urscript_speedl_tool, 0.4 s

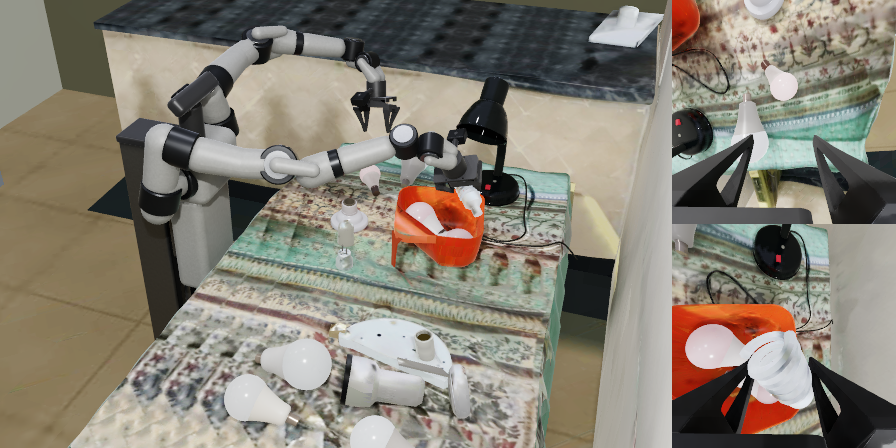R 312 980 1589, 40 82 40, 91 -30 -29, 63. L 117 1030 1993, 2 93 -36, -83 21 51, 74. Camera 1169, 0 56 83, 100 0 0

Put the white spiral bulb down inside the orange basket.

speedl(in_tool([-0.028, -0.038, 0.136, -0.02, 0.03, 0.00]), a=5) # right
rq_move(93) # right
speedl(in_tool([0.000, 0.000, 0.000, 0.00, 0.00, 0.00]), a=5) # left
rq_move(44) # left
